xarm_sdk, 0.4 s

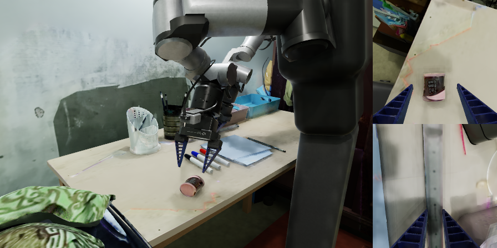R 415 -106 22, 32 11 -94, 92 -28 28, 25. L 220 321 81, -9 57 -82, 99 16 0, 74. Camera -187 873 435, 58 -75 -32, -80 -60 -1
right.set_servo_cartesian([414.6, -106.3, 22.2, 163.4, -11.4, 76.2])
right.set_gripper_position(206)
left.set_servo_cartesian([220.2, 321.1, 81.4, 179.7, -34.9, 99.5])
left.set_gripper_position(610)

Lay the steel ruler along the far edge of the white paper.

right.set_servo_cartesian([413.5, -106.0, 23.0, 163.9, -11.2, 75.5])
right.set_gripper_position(329)
left.set_servo_cartesian([218.5, 317.5, 59.2, 179.9, -35.0, 99.8])
left.set_gripper_position(611)
